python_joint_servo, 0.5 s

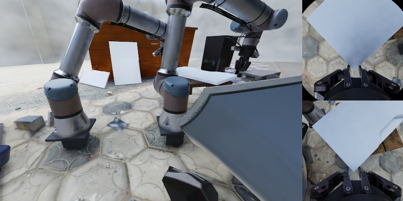R joints 10 -82 99 -100 -89 26, 228 -717 307, -1 11 -99, 97 -25 -3, 34. L joints 32 -60 71 -104 -90 -133, 490 -281 298, 4 -2 -100, -97 24 -4, 33. Camera -532 -89 479, 91 -7 -40, -8 -100 0
right.servo_j([0.182, -1.436, 1.727, -1.746, -1.551, 0.453])
right.gripper.move(0.034)
left.servo_j([0.558, -1.039, 1.246, -1.818, -1.564, -2.326])
left.gripper.move(0.033)

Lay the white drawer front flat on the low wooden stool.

right.servo_j([0.174, -1.416, 1.757, -1.790, -1.545, 0.444])
right.gripper.move(0.074)
left.servo_j([0.549, -1.020, 1.269, -1.865, -1.572, -2.322])
left.gripper.move(0.074)
